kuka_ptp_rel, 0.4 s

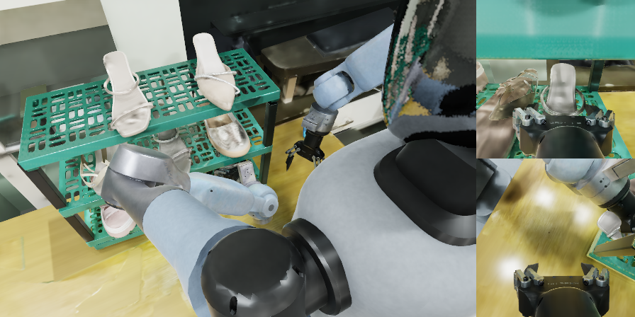R joints -118 -52 56 111 45 -6 -35, 342 -156 161, -12 25 -96, 91 41 0, 83. L joints 169 74 -82 -94 -91 -36 -73, 546 3 101, 90 -8 -42, -9 -100 0, 88. Camera -70 266 887, 59 -29 -75, -44 -90 0

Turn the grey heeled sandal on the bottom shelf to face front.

R: GRIP(84.2)
L: PTP_REL {A1 -0.72, A2 -0.82, A3 0.42, A4 -2.22, A5 0.61, A6 0.11, A7 -0.76}
L: GRIP(89.9)
